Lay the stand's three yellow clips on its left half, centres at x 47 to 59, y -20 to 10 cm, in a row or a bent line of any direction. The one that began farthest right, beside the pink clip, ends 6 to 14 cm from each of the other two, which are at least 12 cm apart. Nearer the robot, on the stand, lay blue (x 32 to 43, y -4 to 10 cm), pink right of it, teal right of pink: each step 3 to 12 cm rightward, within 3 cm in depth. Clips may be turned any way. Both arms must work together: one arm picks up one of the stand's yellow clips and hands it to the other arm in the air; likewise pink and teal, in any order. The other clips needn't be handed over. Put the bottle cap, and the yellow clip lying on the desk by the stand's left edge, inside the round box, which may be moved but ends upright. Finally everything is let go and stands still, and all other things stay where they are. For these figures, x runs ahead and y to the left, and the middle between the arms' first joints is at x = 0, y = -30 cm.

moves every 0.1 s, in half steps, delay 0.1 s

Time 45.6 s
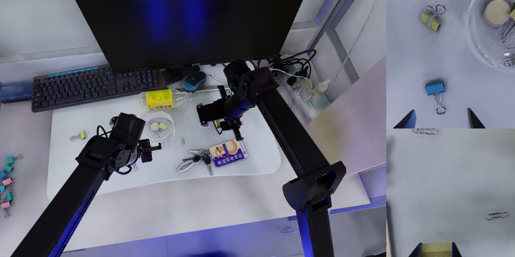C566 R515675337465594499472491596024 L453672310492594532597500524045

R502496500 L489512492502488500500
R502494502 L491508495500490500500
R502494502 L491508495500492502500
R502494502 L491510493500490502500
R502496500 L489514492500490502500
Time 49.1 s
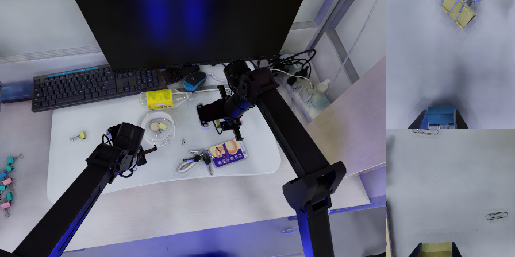C566 R515675337465594499472490596024 L448686312487594531593500537024

L504504501500502500494
L502502502500500500504
L504484501
L508468499
L507446495
L508434489
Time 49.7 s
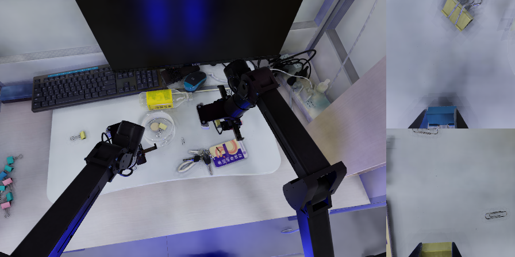C566 R515675337465594500472490596024 L449682312487594531593500537024

L504454490
L501484492
L501502496
hold
hold
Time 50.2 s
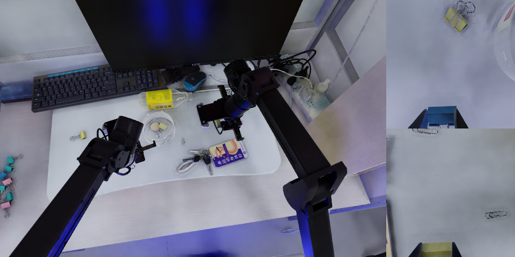C566 R515675337465594500472490596024 L449676311487594531593500537024

R498498498501506504500 L485498494500502500500
R495494495501512506500 L467494489500504500500
R488486496500522512500 L446490485502506500500
R485484494497530518500 L435490486506508499500
R483486493497526518500 L447494488504510499500
R483484495497524518500 L447498490506510501500
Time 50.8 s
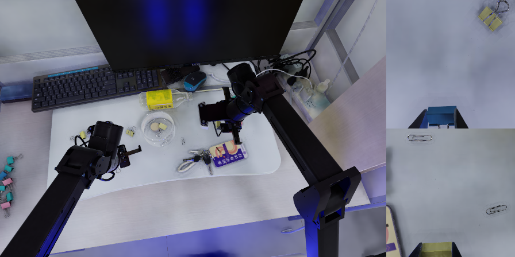C566 R515673335459591506488489599024 L436674306487594532593500536024

R483486493497524518500 L441502487506510501500
R483484491495526519500 L432504483506510501500
R484488496498518514500 L458500494504508499500
R483488495495518517500 L462514496504510499500
R481488491493524521500 L455526493506510499500
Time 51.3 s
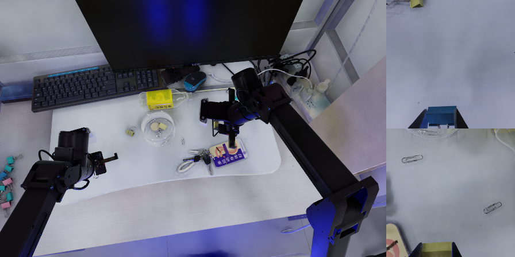C566 R513671333452587511506490599024 L424675303488593535595500531024

R483484491495522521500 L451526492506508501500
R481480493494526523500 L477530507506508501500
R477480490490530527500 L498540516504506499500
R474478488487532532500 L502542516
R474476488487532534500 L502536514
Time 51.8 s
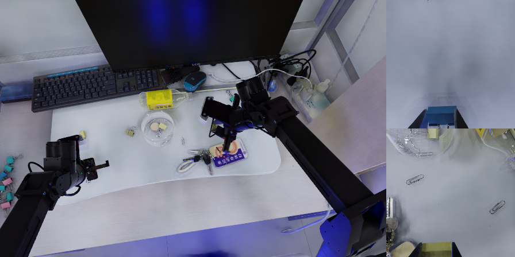C566 R510668330441579518529500596024 L416684302488592537596501529024

R476476488484530536500 L504518513502504498514
R476476488482530536500 L503508509502504498512
R474476486480528537500 L504486503500502498507
R474476486480526537500 L506470499
R474476486480524537500 L517450495503504492511
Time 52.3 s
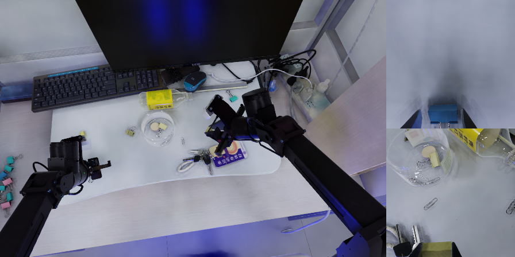C566 R506664326428566524549522584024 L416684302488592537596501529035

R476476488478522537500 L528442492504504486511
R476476488478520539500 L544450493506506473507
R476476486476518539500 L554460492508508463500
R474474484476516539500 L564468494511510457500
R474474484474514538500 L565468496513510455500
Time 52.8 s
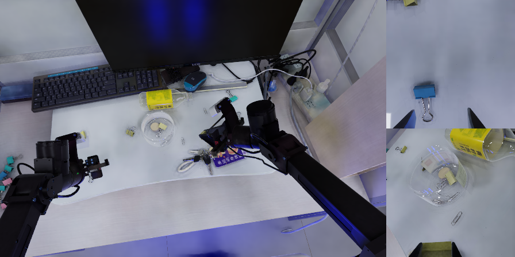C566 R502661322418550527553550569024 L425673301507590543595481524046

R476474484474512538500 L567472496511510455500
R476476484472512538500 L569470499513510455500
R476476484472508538500 L571470499513510455500
R476476484472506538500 L571470499513510455500
R478476482472504538500 L571472501513510455500
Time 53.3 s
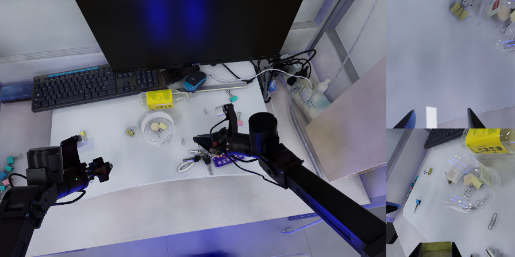C566 R498657318409532526541577549024 L439667299537579549585450517046

R478478482470502538500 L573472499515510456500
R477478480470500536500 L573470499515510454500
R477482480468498536500 L573468499515510454500
R479484481468496534500 L573468499515510454500
R480484483469496532500 L573468497515512456500
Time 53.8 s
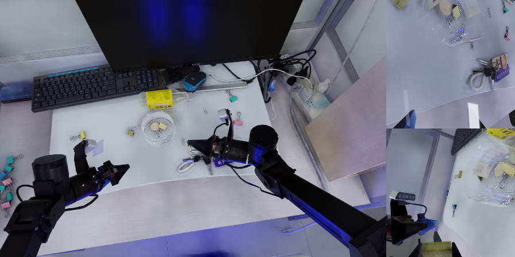C566 R493654313403513522519595526024 L454663297562558552564424508046

R485488490478496523500 L571468499517512456500
R491490493487496516500 L571468497517510454500
R494496497495498507500 L571468497517510454500
L571464497517512454500
L565466496517512458500
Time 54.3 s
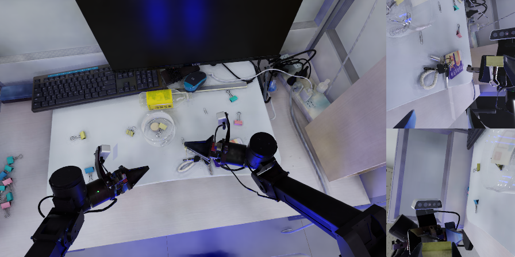C566 R492652311402505520508598516024 L469659296580529553536407497046

L557472495514510462500
L545476495513508470500
L537478496512508476500
L531482497511506479500
L525486496509504483500
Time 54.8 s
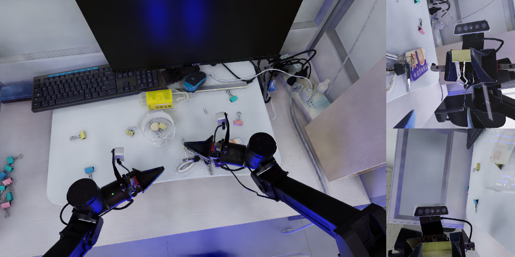C566 R491653311402505520508598516024 L479656295586507550515402490046

L521486497508504487500
L519488497508504489500
L515492496505504491500
L515492496505504491500
L517492497506504489500
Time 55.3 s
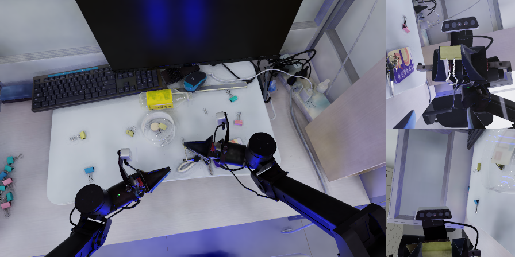C566 R491653311402504520508598516024 L482655295587499549506401487046

L515494496505504491500
L507494495505502495500
L503494496
L503498496
L503496496
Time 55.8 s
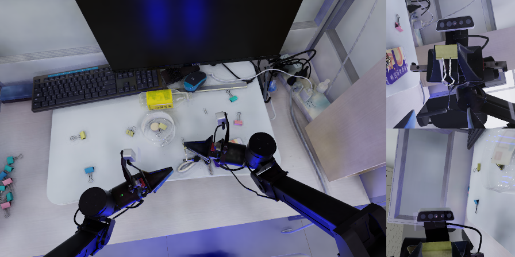C566 R491653311402504520508598516024 L484655295587495549503401486046

L505496497
L503498496
L503496496
L503496496
L503498496
L503498496
L503496496
L502496498
L502498498
L515494508504502501494
L528492518504502501494
L524494516504502501488
L520498513502502500491
L520496513504502501495
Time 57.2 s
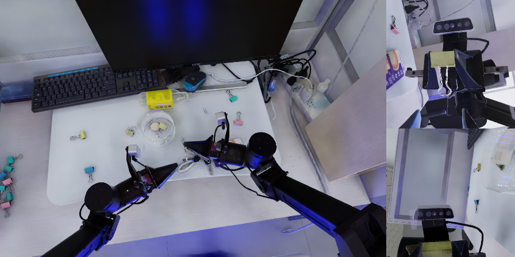C566 R491653311402504520508598516024 L487654298587495549502401486033

L522496514
L519496511
L511498506
L512498504
L514498504
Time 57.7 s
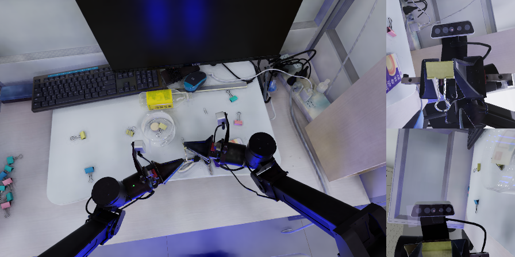C566 R491653311402504520508598516024 L491653301587495549502401486032

L517498507
L517498507
L512498502502502500494
L506498499502502500494
L502498498504502501488
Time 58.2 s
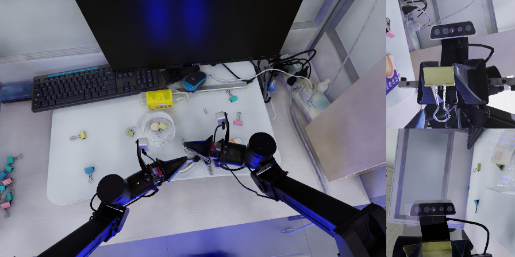C566 R491653311402504520508598516024 L493653302587495549502401486027

L502498498504502501488
L504498499504502501488
L504496499504502501490
L502496498504502501492
L502498498504502501493
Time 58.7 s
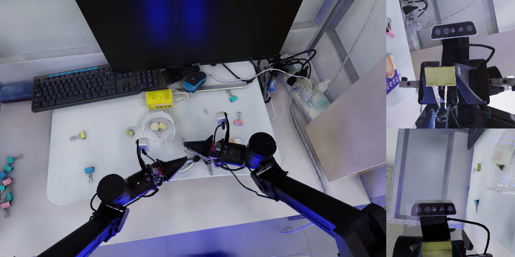C566 R491653311402504520508598516024 L493653302587495549503401486012

L502498498504502501495
L504498499504502501495
L504496499504502501504
L502496498
L502498498
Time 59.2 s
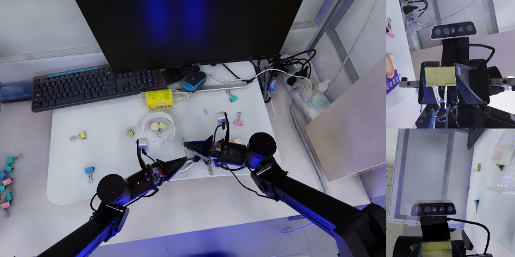C566 R491653311402504520508598516024 L493653302587495549503401486012

L502498498
L502498498
L502496498
L504498499
L502498498
L502496498
L502496498
L502498498
L502498498
L502498498
L502496498
L502496498
R500500500500500500514 L502498498
R500500500500500500512 L502498498
R500500500500500500508 L502496498
L502496498
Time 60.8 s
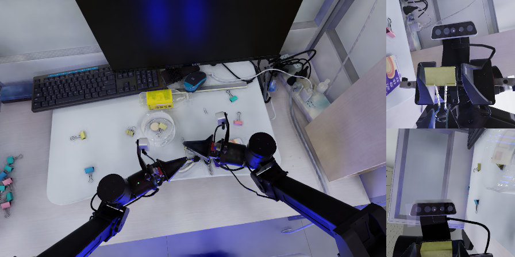C566 R491653311402504520508598516035 L493653302587496549503401486012

L502496498
L503498496
R510500498499502494500 L502496498
R521502497500504486500 L502496498
R537504498498506471510 L491500491501502506500
R548510501498508461510 L480502485500502512500
R552514514497510455506 L460504482496502526500
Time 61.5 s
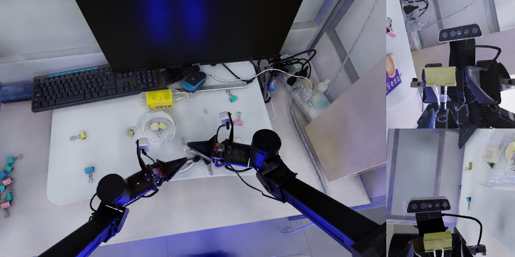C566 R497652310404518522521596516045 L492653301587498548506401485012

R551520522497510453500 L446510485494502536500
R550526528495510453500 L435516500492502541500
R548528530497508453500 L433520514491504543500
R548530532497508453500 L432522520489504545500
R548534532495508453500 L432522520489504545500
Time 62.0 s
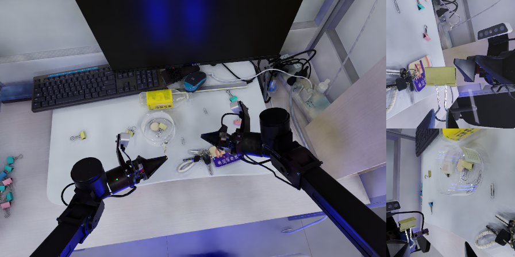C566 R507654318417549528554583513045 L476654304583527549536407491012

R548536530495510453500 L434526518489504543500
R548536528495510453500 L432532520489504543500
R548536528495510453500 L432536522489504545500
R548536530495508455500 L430534523489504545500
R534526517497506469500 L458526510494504527500
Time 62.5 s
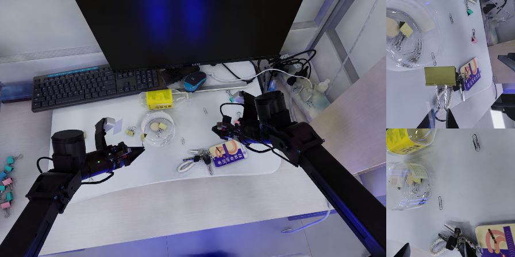C566 R516660326441575532580560506045 L460659311569557545565424496012

R534526515497506469500 L456526509494502527500
R539524522496508463500 L446524520493502533500
R546532527497508455500 L433528526492502541500
R547536523495508455500 L430532523489502543500
R547536523495510455500 L432534522489502543500
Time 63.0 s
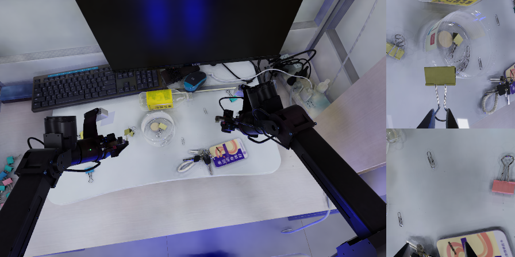C566 R524666332465588533593536501045 L447665317551575542583445499012

R547534525495510453500 L432536524489500543500
R545532521497508455500 L436534520490500539500
R540530516496508461500 L443530517491500535500
R535522511497506469500 L453524513492502527500
R525514506497504479500 L464520511495502521500
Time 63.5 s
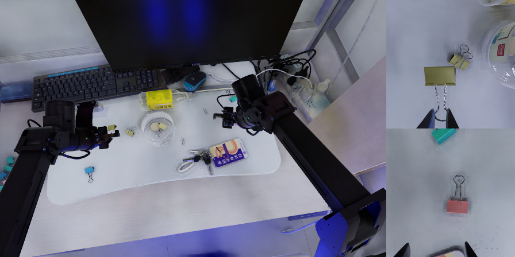C566 R531673338494594532600508496045 L433672323526589537596472502012

R518508501498504486500 L470516508495500517500
R514504498498502490500 L477514507496500516500
R512504498498502490500 L481510505496500514500
R512504498497502491500 L485510504496500510500
R512504498499502492500 L488508502497500508500
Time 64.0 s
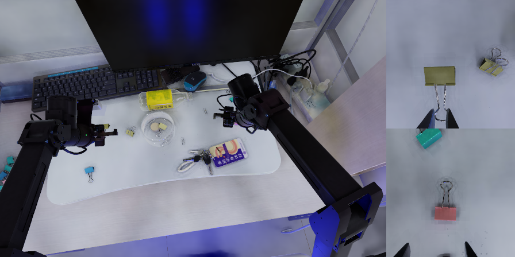C566 R533674339500595532600502495045 L428675325515593535599483502012

R510502498499502494500 L490508502497500508500
R509502497 L488508502497500508500
R509502495 L488508502497500508500
R509502495 L494506501
R509502495 L498502500
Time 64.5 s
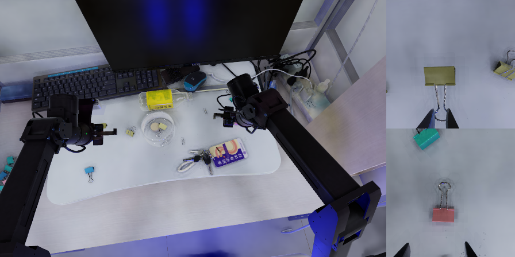C566 R533674340501595532600501495045 L425676326510594534599489503012

R509500495 L500500498
R509502495
R507502495
R507500497
R507500497
R505500497
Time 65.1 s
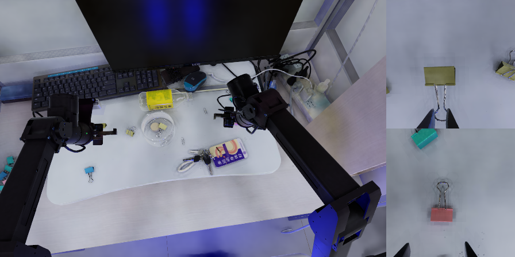C566 R533674339502595532600500494045 L425676326509594533599489503012

R505500497
R507500497
R507500497
R507500497
R505500497
R505500497
R505500497
R504500499
R505518505498504498500 L500516502
R504536511498508498500 L501530504
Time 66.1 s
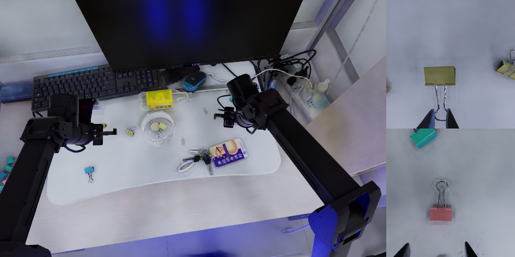C566 R533675339502595532600499494045 L425677326509594533599489503012

R504548515500510498500 L503540509
R505546517500510500500 L502540510
R505536517502506500500 L500532510
R506532515 L501528508
R503518509502502500494 L501516506502500500514
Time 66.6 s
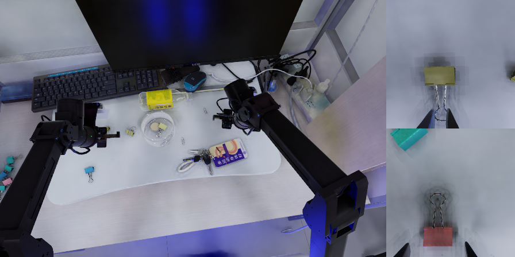C566 R534685342504595531599499490045 L425685327509594532599489503012

R503508505500502500494 L499506504502500500514
R504502503500502500488 L500504500500500500510
R504502501500502498488
R504500501500502500488
R504500501500502500488
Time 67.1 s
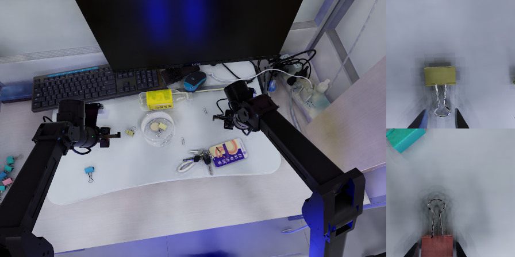C566 R534686343504595531599499490027 L425686327509594533599489503025

R502500500500502500488
R502500500500502500488
R502500500500502500494
R502500500500502500494
R502500500500502500494 L500486498
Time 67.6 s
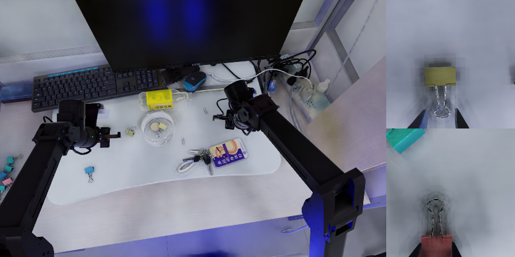C566 R534686343504595531599499489024 L425686327509594533599489503025

R502500500500500498504 L499472496
L499452492
L498438490
L499454492
R498484498 L501478494
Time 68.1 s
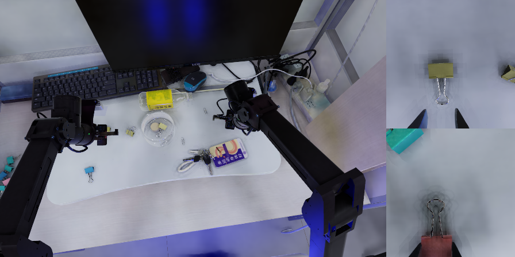C566 R534686343505595531599499489024 L425678327509594533599489503025

R497470495 L501494494
R499472496 L501494496
R499474494 L500494498
R501472494 L500494498
R501472494 L500494498
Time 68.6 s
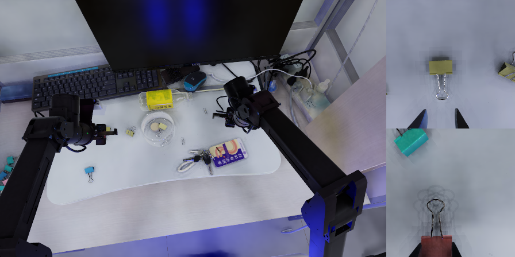C566 R534681343505595531599498489024 L425678326509594533599489503025

R501476494 L500494498
R501476494 L500494498
R501476496 L500494500
R501476496
R501478496
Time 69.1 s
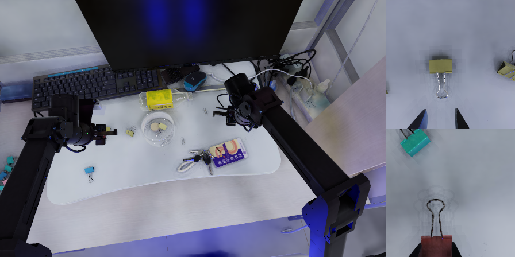C566 R534677342505595531599498489024 L425677326509594533599489503025

R501484496
R501488496
R500490498
R500490498
R500492498
R500492498
R500492500
R500492500
R500492498
R500492498
R500492498
R500492498
R500492498
R500492498
R500494500
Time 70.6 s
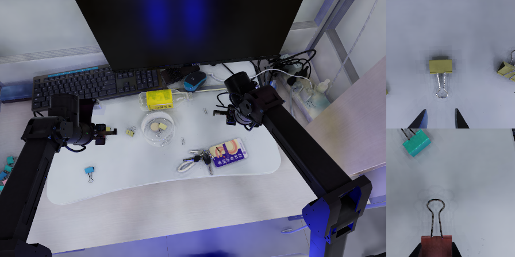C566 R534675341505595531599498489024 L425677326509594533599489503025

hold
hold
hold
hold
R493494495501500508500 L509494497501500492521
R487488490502498516500 L519488495502500484521
